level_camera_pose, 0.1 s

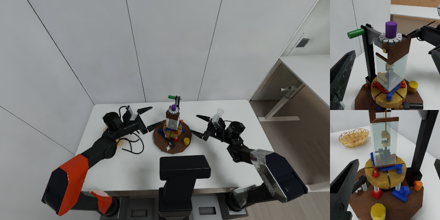R 139 610 388, -87 1 49, 49 -1 87, 91. L -60 524 380, 87 1 49, 49 1 -87, 91. Camera 831, -2 79 62, 100 2 0
R535652347413501549549499587091 L485631345587501549549501413091

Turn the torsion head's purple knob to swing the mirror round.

done
